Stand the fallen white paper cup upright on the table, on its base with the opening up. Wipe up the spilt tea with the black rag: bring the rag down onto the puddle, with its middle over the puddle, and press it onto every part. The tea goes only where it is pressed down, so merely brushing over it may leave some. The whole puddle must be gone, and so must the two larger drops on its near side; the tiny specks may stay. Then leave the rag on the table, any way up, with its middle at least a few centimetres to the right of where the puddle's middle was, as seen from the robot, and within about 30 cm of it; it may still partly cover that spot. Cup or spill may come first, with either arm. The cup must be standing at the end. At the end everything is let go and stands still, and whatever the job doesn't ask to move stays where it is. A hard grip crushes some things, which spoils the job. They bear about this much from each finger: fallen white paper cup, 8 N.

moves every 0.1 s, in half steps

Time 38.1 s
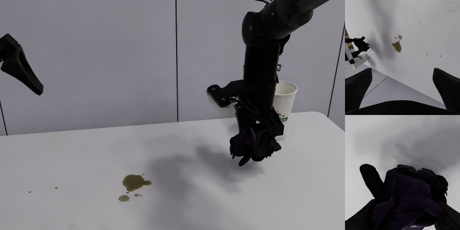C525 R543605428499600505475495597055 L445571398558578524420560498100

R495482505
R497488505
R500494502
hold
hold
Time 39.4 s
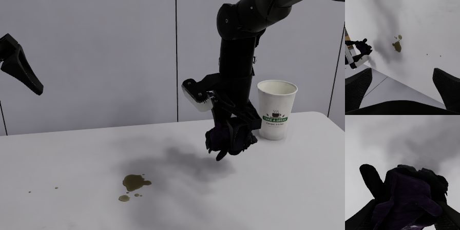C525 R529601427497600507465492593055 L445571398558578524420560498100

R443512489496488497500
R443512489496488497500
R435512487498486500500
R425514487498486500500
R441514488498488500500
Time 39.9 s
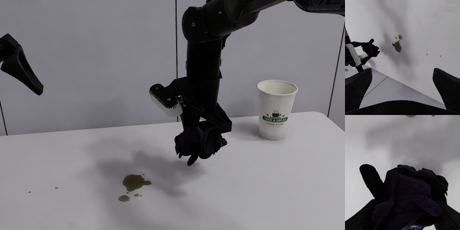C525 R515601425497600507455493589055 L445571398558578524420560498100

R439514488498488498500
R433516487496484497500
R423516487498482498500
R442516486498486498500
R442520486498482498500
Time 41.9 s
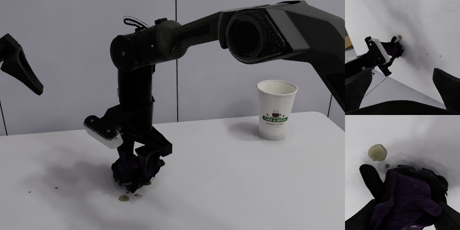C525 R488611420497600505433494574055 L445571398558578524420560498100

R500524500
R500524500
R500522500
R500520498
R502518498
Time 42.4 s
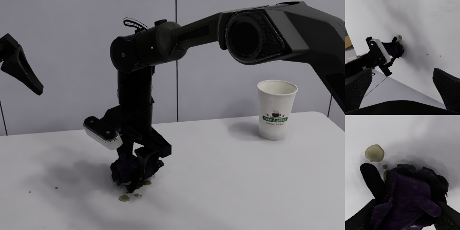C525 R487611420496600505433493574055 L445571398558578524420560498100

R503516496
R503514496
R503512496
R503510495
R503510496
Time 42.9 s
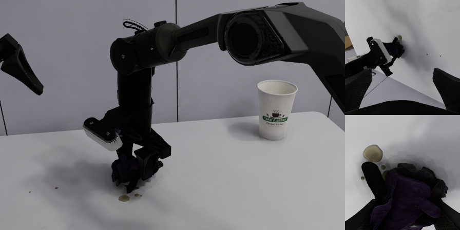C525 R487612421496600506433493574054 L445571398558578524420560498100

R503508496
R503508496
R503508496
R503508496
R503506495
R505506495
R503506495
R503506495
R505506495
R505506495
R503506496
R512504502
R518500510
R514500523
R505502534
R488500530
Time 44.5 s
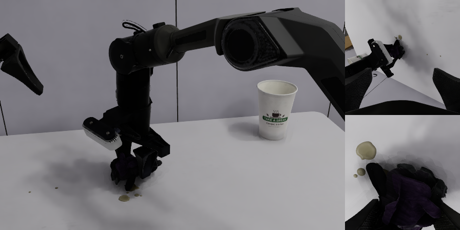C525 R486613423496600506431493572053 L445571398558578524420560498100

R474500519498502500505
R475500491
R482502468
R484502448498502500505
R483502433
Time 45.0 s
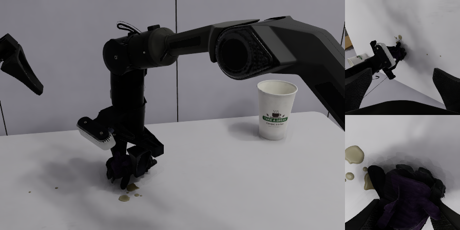C525 R483613423496600508432491573051 L445571398558578524420560498100

R481502423
R484502419494500499505
R491502421494500499500
R497502422495502497500
R517502434495502497500
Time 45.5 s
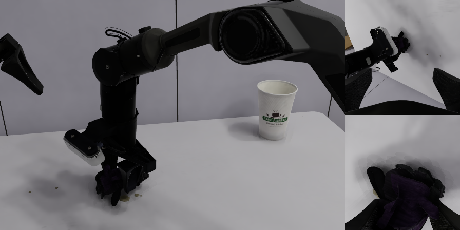C525 R480613411494599508432490573050 L445571398558578524420560498100

R534502444495502497505
R550502465495502497500
R561502482495502495500
R568502497493502495500
R571502510493504495500
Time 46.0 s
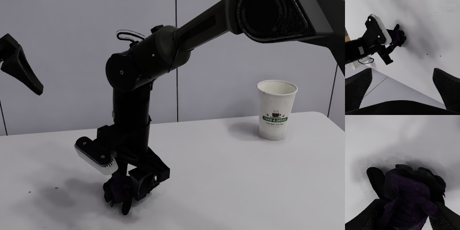C525 R485613406492599509431489571049 L445571398558578524420560498100

R568502528493504493500
R564502539493506493500
R553502549493506493500
R548502556493506493505
R544490556495504495500
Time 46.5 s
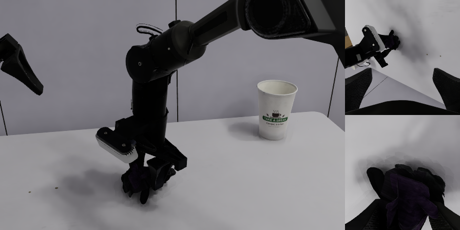C525 R493613414493600507431491572048 L445571398558578524420560498100

R543478551495504495500
R564468539497504495500
R576460525
R562462514498504500505
R560464508
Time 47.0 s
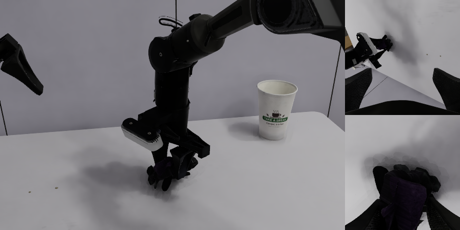C525 R504612419497600504431495572044 L445571398558578524420560498100

R552466506502502502505
R547466507504502503505
R533464511505504505505
R522470513505504507505
R518476514507504507505
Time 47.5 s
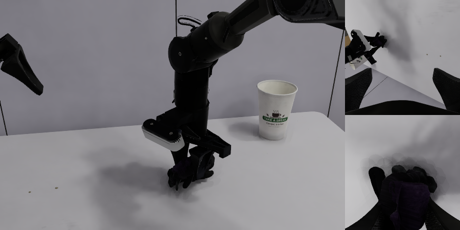C525 R513612418498600502431497572037 L445571398558578524420560498100

R514478513507502507505
R514482513505502505505
R516484511504504503505
R518488510504504503505
R523492509
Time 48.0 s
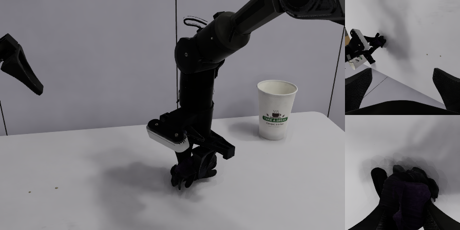C525 R514612419496600504431494572032 L445571398558578524420560498100

R521490508502504502505
R519490508
R517490505
R515490505
R515488505
R515488505
R515490505
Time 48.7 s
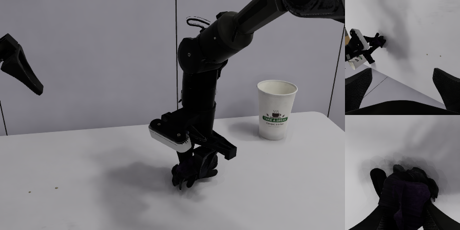C525 R514612419495600505431493572032 L445571398558578524420560498100

R515490505
R513490505
R508490502
R502492500
R498492500500500500505
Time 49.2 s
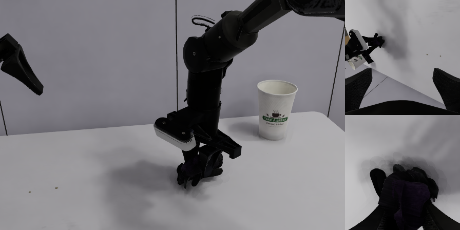C525 R516612420496600505432494573032 L445571398558578524420560498100

R496492499
R496492499
R496492499
R496494501
R495494503
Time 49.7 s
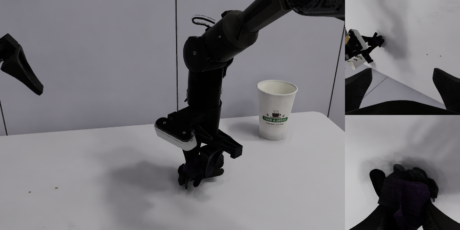C525 R517612419496600504432495573031 L445571398558578524420560498100

R493494503
R495494503
R495496503
R497496504
R497496505
R497496504
R497498504
R497498504
R497498504
R497498504
R497498504
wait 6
R500500500500500500540
R500500500500500500540
R500500500500500500527
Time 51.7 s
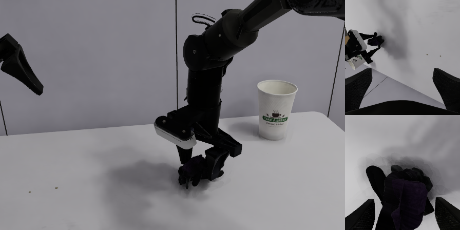C525 R517612420496600504432494573063 L445571398558578524420560498100

R500500500500500500507
hold
hold
hold
R500476500
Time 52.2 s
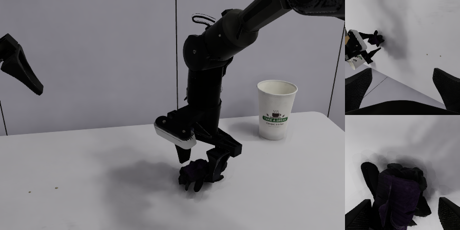C525 R517611420496600504432494573070 L445571398558578524420560498100

R500450500
R505416493
R511394484
R524384464
R533382449
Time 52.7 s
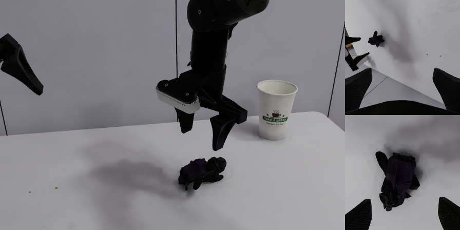C525 R517595419495600506432492573070 L445571398558578524420560498100

R525422458
R516466469
R508500481495500497500
R505508485495500497500
R505508487
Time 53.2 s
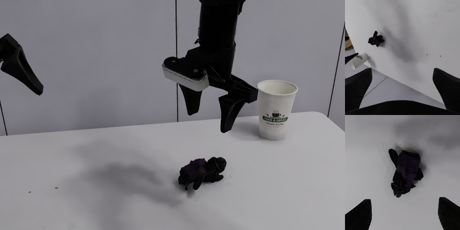C525 R520585415494600506432492573070 L445571398558578524420560498100

R504506489
R502506490
R501502494
R501502496
hold
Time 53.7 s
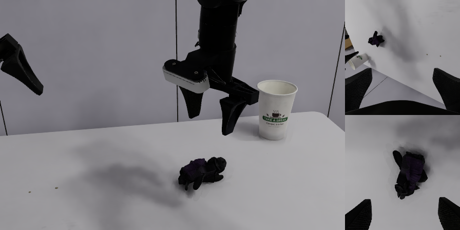C525 R520585414495600505432494573070 L445571398558578524420560498100

hold
hold
hold
hold
hold
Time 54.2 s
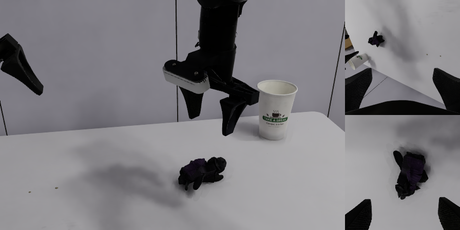C525 R521585414496600504432494573070 L445571398558578524420560498100

hold
hold
hold
hold
hold
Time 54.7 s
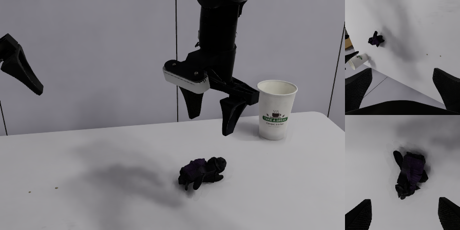C525 R521585414496600504432494573070 L445571398558578524420560498100

hold
hold
hold
hold
hold
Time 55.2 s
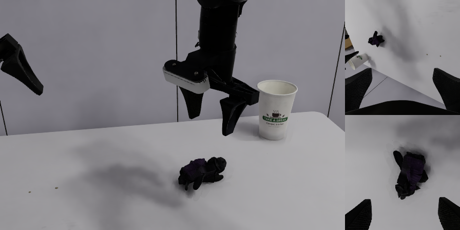C525 R521585414496600504432494573070 L445571398558578524420560498100

done
